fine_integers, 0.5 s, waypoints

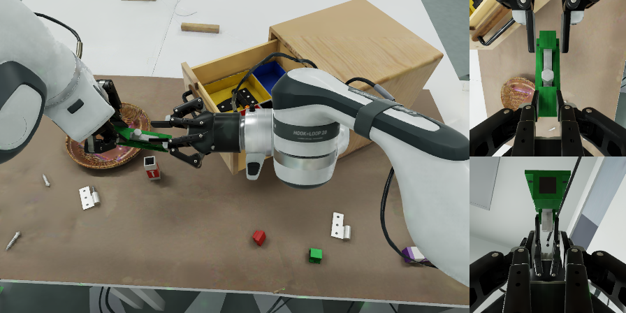R 371 163 397, 2 100 -8, -94 -1 -34, 30. L 373 236 394, 33 -8 -94, -95 0 -33, 25. Camera -2 -3 862, 57 3 -82, 5 -100 0
37118,16319,39719,-14113,10131,9087,3015,37256,23593,39422,-20650,20837,-4350,2455

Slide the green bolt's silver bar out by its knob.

37362,19146,39544,-13927,10188,9182,2984,37279,23588,39405,-20641,20834,-4362,1306
